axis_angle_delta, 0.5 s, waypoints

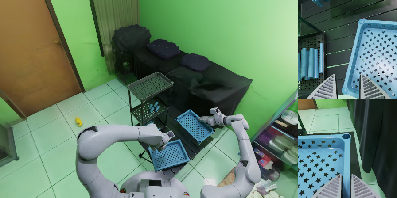R 675 -355 156, 54 49 -68, 63 -77 -6, 13. L 397 -17 221, 45 -11 -88, -77 -54 -33, 40. Camera -125 59 1187, 70 2 -72, 5 -100 2

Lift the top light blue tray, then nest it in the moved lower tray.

right position: 0.0 0.0 0.0; rotation: 0.89 0.15 0.43 0.1; gripper: 0.0
left position: -8.1 -11.2 -13.4; rotation: 0.03 0.84 -0.54 25.8; gripper: 4.1
